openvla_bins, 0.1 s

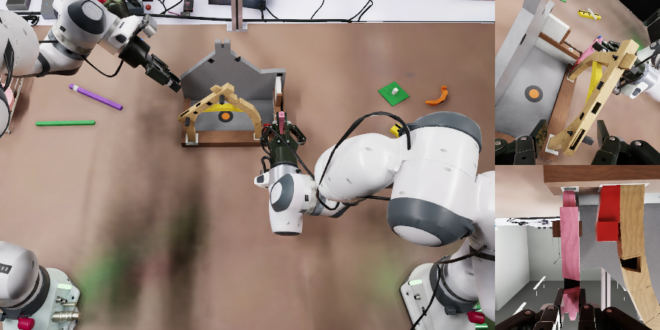R 99 -138 1185, -1 -90 45, -100 1 -1, 18. L -200 -228 1144, 72 53 44, 18 47 -86, 59. Camera 1147, 1 -45 -89

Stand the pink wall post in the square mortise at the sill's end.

128 128 128 128 128 128 0 128 128 128 128 128 128 173
